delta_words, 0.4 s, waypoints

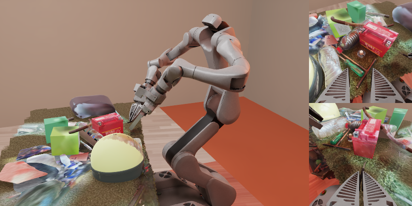R -135 771 1829, -41 70 -58, -82 1 58, 7. L -107 696 1580, -56 82 13, 24 1 97, 64. Camera 816, 0 34 94, 100 0 0

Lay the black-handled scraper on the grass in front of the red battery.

R left 9 down 23 away 24 tipaway 1 close 5 L open 1
